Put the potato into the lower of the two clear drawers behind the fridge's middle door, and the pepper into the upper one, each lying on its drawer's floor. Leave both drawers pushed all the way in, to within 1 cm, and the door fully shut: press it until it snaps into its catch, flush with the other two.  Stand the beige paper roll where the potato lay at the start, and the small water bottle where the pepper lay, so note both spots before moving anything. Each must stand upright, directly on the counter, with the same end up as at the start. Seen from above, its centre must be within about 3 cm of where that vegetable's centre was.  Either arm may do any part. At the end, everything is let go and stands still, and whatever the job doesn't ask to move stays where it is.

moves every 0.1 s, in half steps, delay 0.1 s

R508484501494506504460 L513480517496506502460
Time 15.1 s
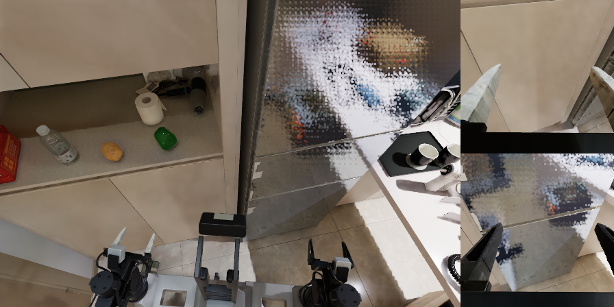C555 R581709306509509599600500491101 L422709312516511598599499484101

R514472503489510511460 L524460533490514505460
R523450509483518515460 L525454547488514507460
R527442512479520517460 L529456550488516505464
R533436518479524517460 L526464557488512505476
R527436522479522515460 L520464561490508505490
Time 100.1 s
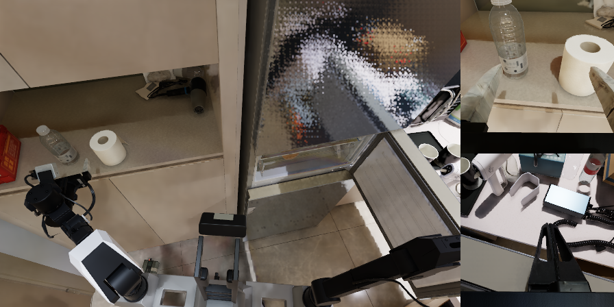C555 R696670303573557538546500411000 L371662351468513594595502531100

L457504491506488500500
L455504489506488500500
L471506492502492500500
L476506502
L481506509502496500500
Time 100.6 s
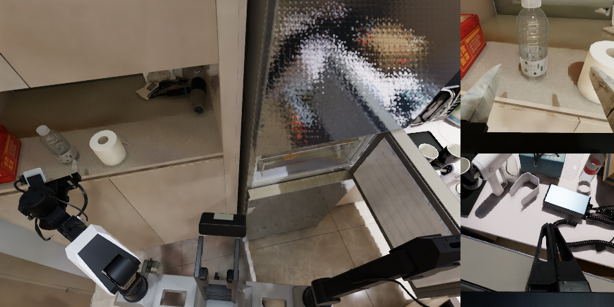C555 R696670303573557538546500411000 L363662349461508592592502539100

L479508511
L485506511
L489508511502500498500
L489506511
L489506511502498498500
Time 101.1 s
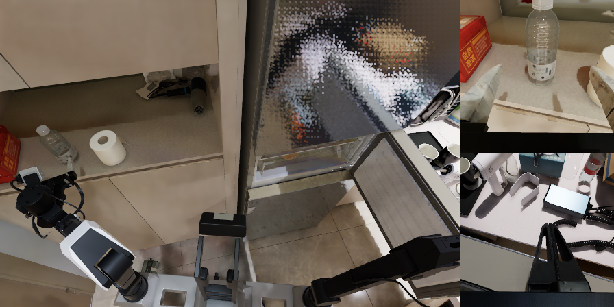C555 R696670303573557538546500411000 L358663351458507591591502542100

L491506509
L498504506
L500504504
L502504504
L502504504
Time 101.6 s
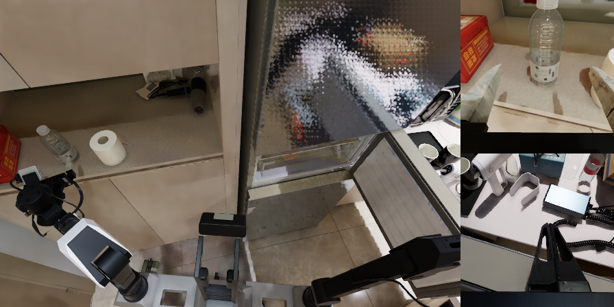C555 R696670303573557538546500411000 L356663352457507590590502543100

L502502504
hold
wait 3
R518514503498504502500 L491508523498500500496
R538530506498508504500 L481514545
R537548508497508510500 L478520560496504498500
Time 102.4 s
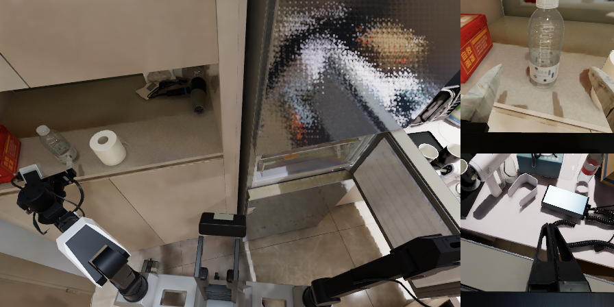C555 R698671303574557536544499410000 L356664354457507590590501543098

R526556504495506512500 L478518562496504498500
R514544503497502510500 L478514562
R508534503497502510500 L478514562496502500500
R504524502497502508500 L476516562
R502518502 L476516562
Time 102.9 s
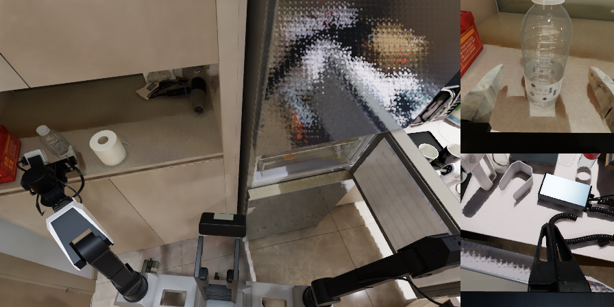C555 R703681304570565531541500409000 L350668369458510590591500542097

R500516500498500504500 L479514549
R500518500498500506500 L484510539
R500514502498500506500 L488504529
R502516502 L491500523
R502512500 L495500514
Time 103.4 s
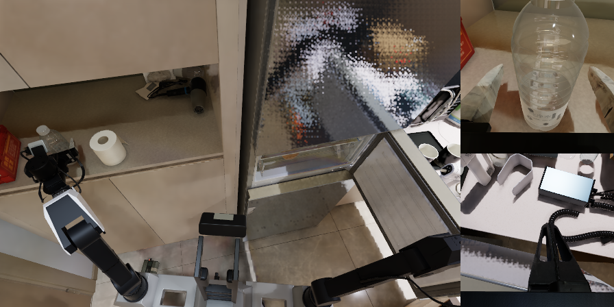C555 R703684304568567530540500409000 L345672378458511590591500542097

R500506500 L495502510
L498500506
L498496504
L500496502500502500460
L500496502500500500460
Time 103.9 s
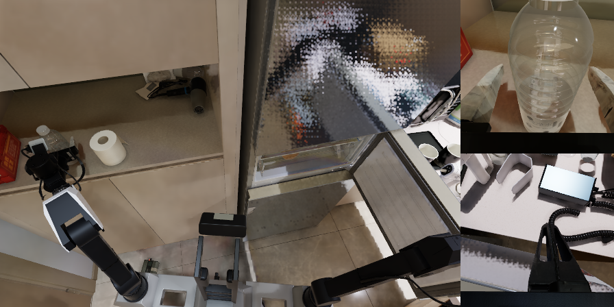C555 R704686304567568530540500409000 L345672380458511590591500542090

L500500500500500500460
L500500498500500502460
L500500498500500500460
L500498500500500500460
L500486498500500500460
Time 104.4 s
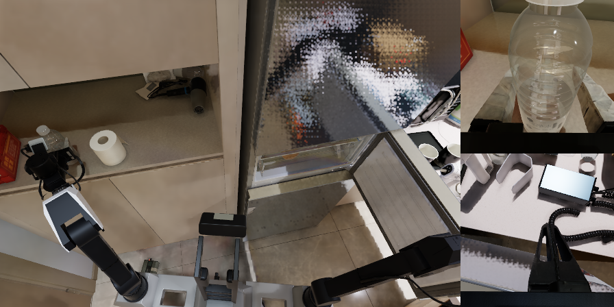C555 R704686304567568530540500409000 L344672380458511590591500542061

L502478496
L502474496
L502476496
L502474496
L500478496
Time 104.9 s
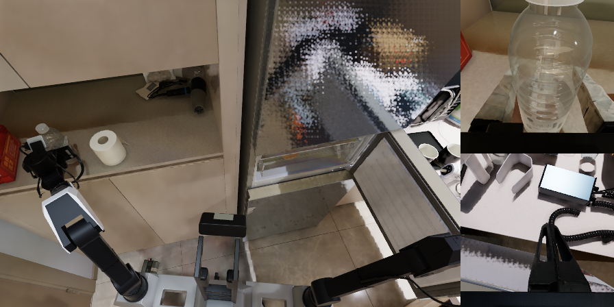C555 R704686304567568530540500409000 L345670380459513590591500541061

L500474494
L500472494
L500472494
L500478494
L500484496
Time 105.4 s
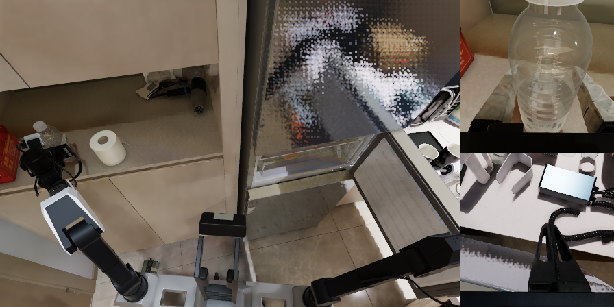C555 R704686304567568530540500409000 L345667380459513590591500541061

L500490496
L500490496
L500490496
L498492496
L498494498
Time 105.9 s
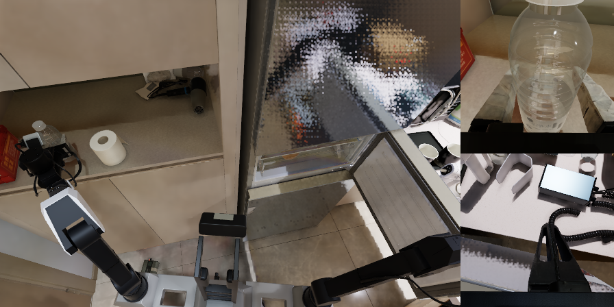C555 R704686304567568530540500409000 L345666380459512590591500541061

L500496498
L500496500
hold
hold
hold
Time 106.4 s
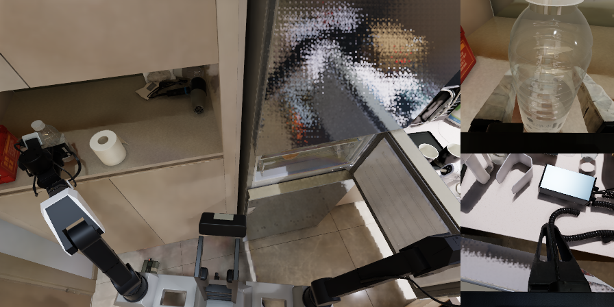C555 R704686304567568530540500409000 L345665380459512590591500541061

hold
R488498499498498500500 L516474499500510500490
R474498496498496500500 L532448498500520500490
R468498496500494500500 L536432496502522502490
R464492496500492500500 L538428496504520504490
R459496493500492502500 L540436497502520502490
R459498491500494502500 L540438497500520502490
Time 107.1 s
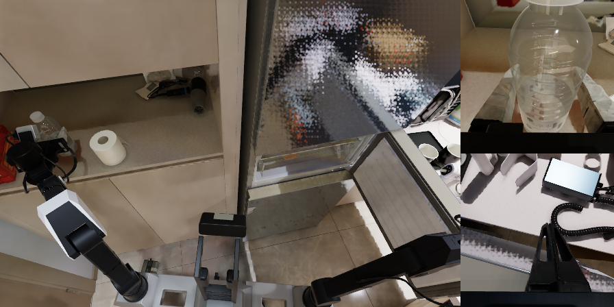C555 R698687304565569532545500411000 L353653380474511596597500526061

R453498491500492502500 L544438499500518502490
R443502492498490504500 L548438499500518502490
R447504493498492504500 L546448501500516500490
R439504494498490504500 L552456505500514502490
R431504492498488504500 L563466508500514500490
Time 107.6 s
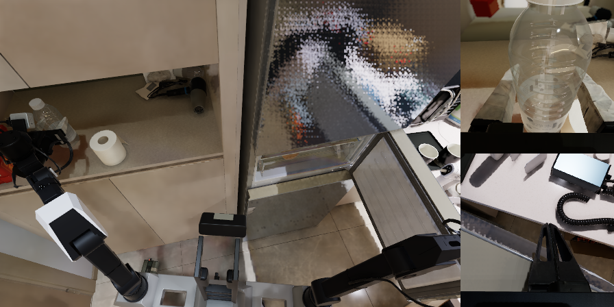C555 R686686303561570536552499414000 L363640379488511599599500512061

R423502493498488506500 L573474511500514500490
R422502497496488506500 L575480513500512500490
R422502503496490506500 L577490515500508500490
R420500507498490504500 L579498517
R421500513498488504500 L581504517
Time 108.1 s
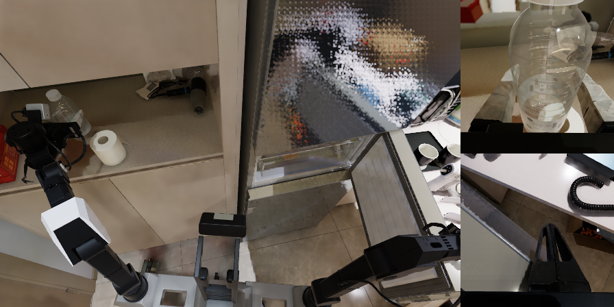C555 R669687302555574540560499420000 L378635382494511599600501505061

R419500513498486504500 L583508519500502498490
R421500515498486504500 L581512521498500498490
R421500517498488504500 L583512521
R423500523500488502500 L581516521498502500490
R421500523500488502500 L579518521500500500490
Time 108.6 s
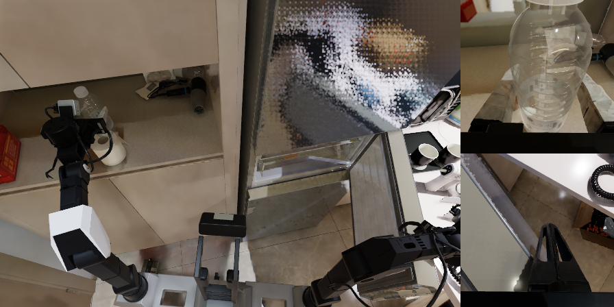C555 R652687306548576544568499426000 L395636386492511599600501508061

R421500523500488500500 L579522521
R423500523500488500500 L577526521
R423500525500486500500 L575534519
R425500525500486500500 L575540521498506500490
R425500525500484500500 L573548521496510500490
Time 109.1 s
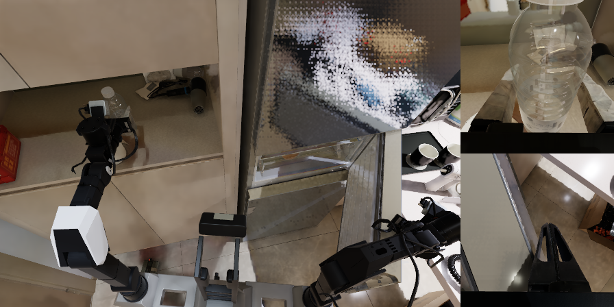C555 R634687312544576549575499434000 L411640391490509599600500510061

R423500525500484500500 L571554522496512500490
R451500515500490502500 L545540513498508500490
R451500517502488500500 L545542513498512500490
R445502523502488500500 L551548515498514500490
R455502521502488500500 L543538511498512500490
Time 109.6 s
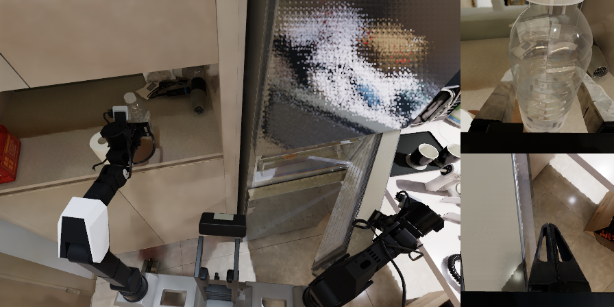C555 R620688317539576553581500441000 L423649395498509600600500502061

R453496523504486498500 L543548511496514500490
R446500527502486498500 L547556513496518500490
R455500521502486498500 L537544508498514502490
R451498523504484498500 L531548508498512502490
R442502528506484498500 L535556508498516500490
